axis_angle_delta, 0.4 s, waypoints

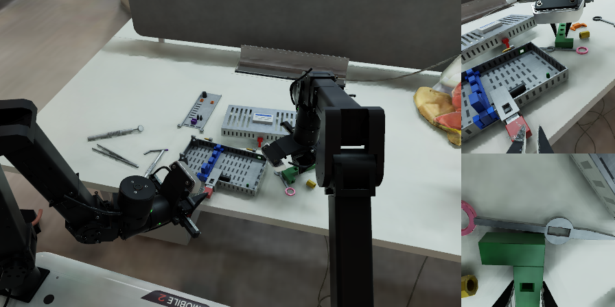R 447 -153 19, 0 3 -100, 72 69 2, 19. L 268 34 55, 82 -50 -30, -55 -82 -16, 10. Camera -213 -181 690, 68 21 -70, 30 -95 0

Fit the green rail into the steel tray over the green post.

right position: -2.4 4.1 6.7; rotation: 0.73 0.36 -0.58 25.8; gripper: 0.0
left position: 1.1 -1.5 4.6; rotation: 0.93 -0.31 -0.21 45.0; gripper: 2.2
